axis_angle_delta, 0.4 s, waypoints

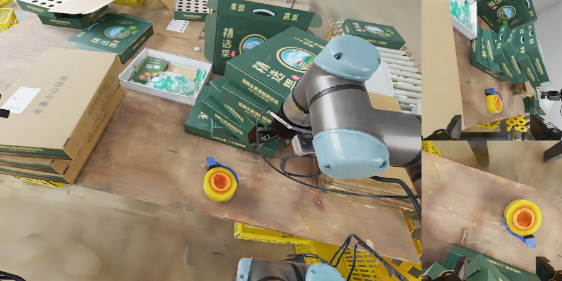R 350 -245 325, 18 0 -98, 5 100 0, 88. L 516 441 366, 4 -88 -46, -27 -46 85, 87. Camera 77 3 767, 56 -16 -81, -16 -98 8

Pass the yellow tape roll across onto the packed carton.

right position: 8.8 7.6 -12.4; rotation: -0.16 0.68 0.71 7.8
left position: 0.0 0.0 0.0; rotation: -0.61 0.74 0.29 0.2
